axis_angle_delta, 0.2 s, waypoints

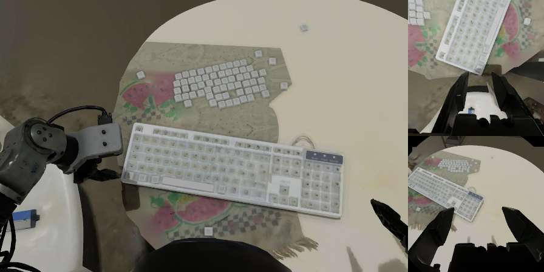R 240 -264 190, 71 36 -61, 43 -90 -4, 82. L 274 201 89, 11 -48 -87, -96 -27 2, 38. Camera 96 17 699, 38 4 -92, 10 -100 0

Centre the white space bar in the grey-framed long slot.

right position: 0.0 0.0 0.0; gripper: 8.2
left position: 0.2 0.2 0.3; rotation: -0.27 -0.31 0.91 1.0; gripper: 3.9
